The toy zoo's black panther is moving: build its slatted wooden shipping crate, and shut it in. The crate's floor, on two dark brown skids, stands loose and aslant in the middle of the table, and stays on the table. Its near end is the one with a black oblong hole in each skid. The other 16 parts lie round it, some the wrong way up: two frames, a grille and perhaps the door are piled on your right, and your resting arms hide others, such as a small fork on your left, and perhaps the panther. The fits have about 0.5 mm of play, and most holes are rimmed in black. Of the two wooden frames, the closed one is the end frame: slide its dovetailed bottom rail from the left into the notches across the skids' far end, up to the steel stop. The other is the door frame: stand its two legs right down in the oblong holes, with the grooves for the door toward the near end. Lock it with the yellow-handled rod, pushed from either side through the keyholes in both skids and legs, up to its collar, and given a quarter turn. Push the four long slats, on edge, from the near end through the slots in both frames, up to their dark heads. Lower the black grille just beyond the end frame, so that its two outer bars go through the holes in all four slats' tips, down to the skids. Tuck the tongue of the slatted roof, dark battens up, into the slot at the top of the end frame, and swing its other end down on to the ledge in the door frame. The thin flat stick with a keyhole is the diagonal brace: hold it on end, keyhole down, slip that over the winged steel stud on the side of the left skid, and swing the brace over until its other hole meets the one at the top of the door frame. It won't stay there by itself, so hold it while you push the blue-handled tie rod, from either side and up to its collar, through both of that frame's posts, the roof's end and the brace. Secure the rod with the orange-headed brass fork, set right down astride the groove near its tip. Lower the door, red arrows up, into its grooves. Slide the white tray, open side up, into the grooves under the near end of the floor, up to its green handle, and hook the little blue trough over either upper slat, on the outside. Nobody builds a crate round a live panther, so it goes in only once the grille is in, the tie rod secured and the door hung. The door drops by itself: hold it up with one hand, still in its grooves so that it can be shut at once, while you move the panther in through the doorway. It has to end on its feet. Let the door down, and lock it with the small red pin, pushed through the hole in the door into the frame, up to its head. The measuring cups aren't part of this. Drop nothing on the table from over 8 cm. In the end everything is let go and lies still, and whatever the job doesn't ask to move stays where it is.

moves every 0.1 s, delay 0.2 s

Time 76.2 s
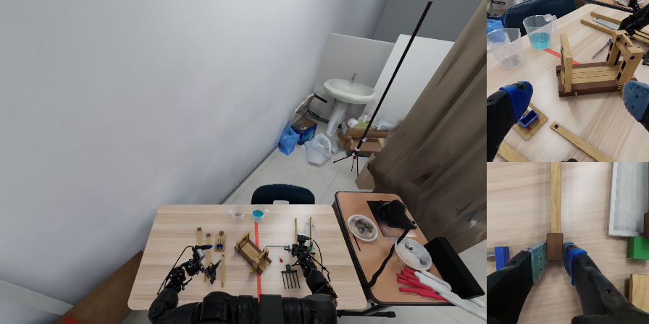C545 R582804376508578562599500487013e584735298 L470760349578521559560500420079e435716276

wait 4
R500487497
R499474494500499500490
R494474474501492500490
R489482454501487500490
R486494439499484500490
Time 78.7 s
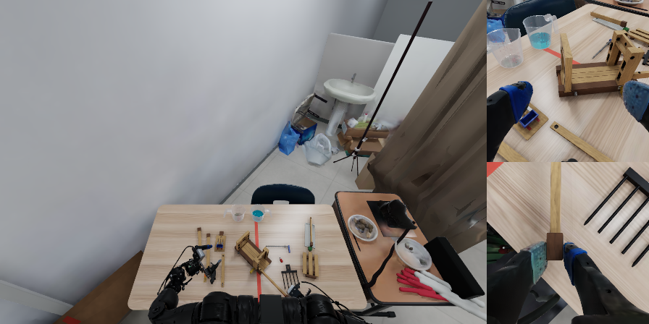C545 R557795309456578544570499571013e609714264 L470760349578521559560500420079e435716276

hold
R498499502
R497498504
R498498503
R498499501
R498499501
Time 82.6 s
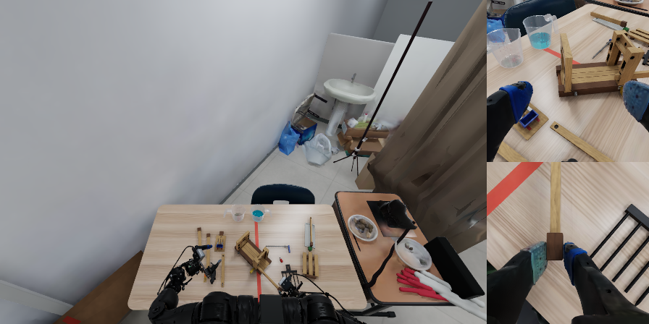C545 R547795319455578544571501571013e603723267 L470760349578521559560500420079e435716276

R484500516
R484500516
R483500516
R484500516
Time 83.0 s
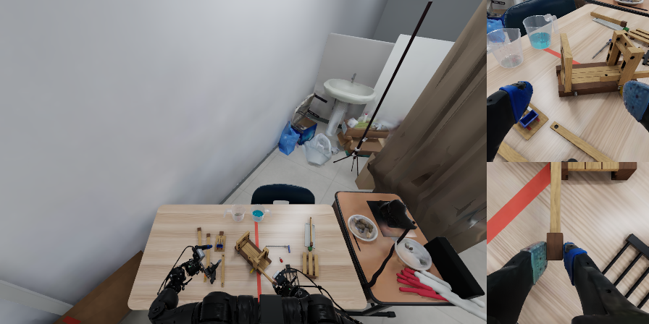C545 R540795325455578544571501571013e599728270 L470760349578521559560500420079e435716276

R490500510
R492500509
R491501509
R490500510
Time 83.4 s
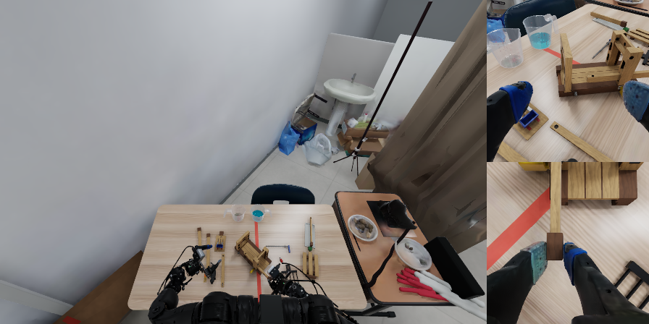C545 R536795330455578544571501571013e595732273 L470760349578521559560500420079e435716276

R494500506
R495500505
R495500505
R494500506
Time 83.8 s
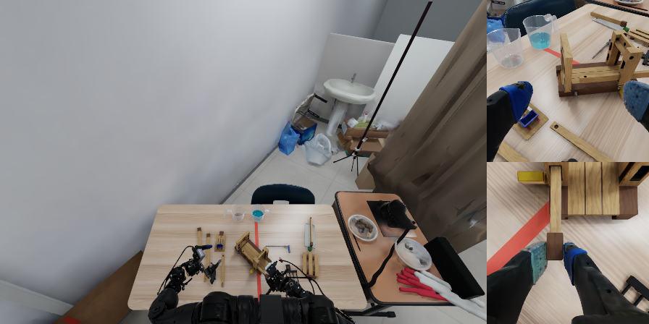C545 R533795333455578544571500570013e593734275 L470760349578521559560500420079e435716276

R494500506
R494500506
R495500505
R497500503
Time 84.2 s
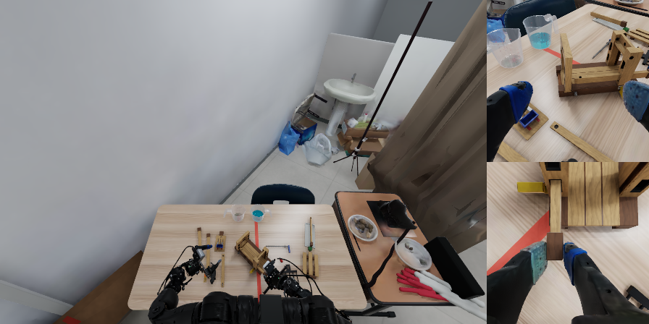C545 R531795335455578544571500570013e591735277 L470760349578521559560500420079e435716276

hold
hold
hold
R499500501
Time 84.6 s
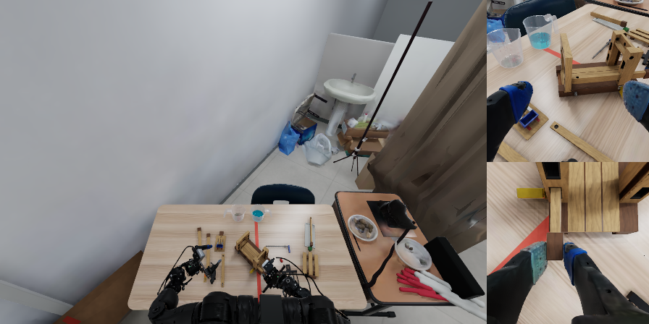C545 R530795336455578544571500571013e590736277 L470760349578521559560500420079e435716276

R498500502
R498500503
R497500503501499500490
R498500502
R498500502
R496500504
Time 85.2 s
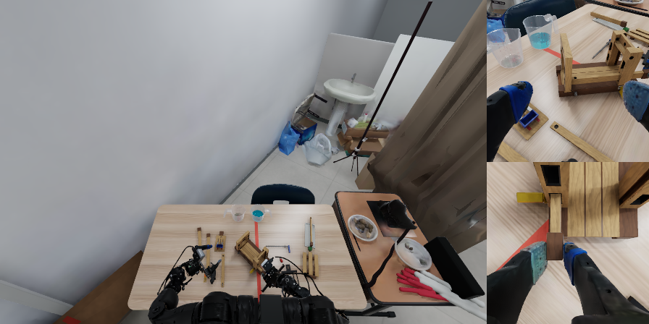C545 R529795337455577545570500571013e590737278 L470760349578521559560500420079e435716276

R495500505
R496500504
R496501504
R495501505
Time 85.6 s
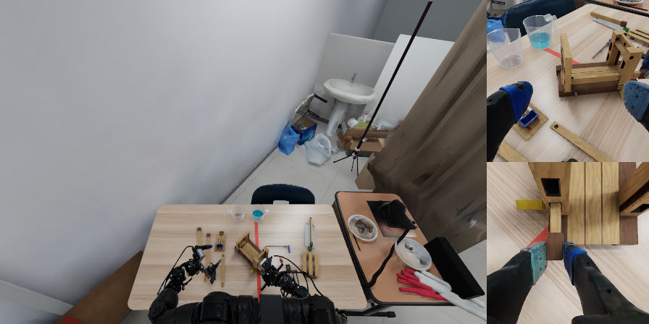C545 R528795338455577545570500571013e588737279 L470760349578521559560500420079e435716276

R496500504
R496500504
R495500505
R495500505
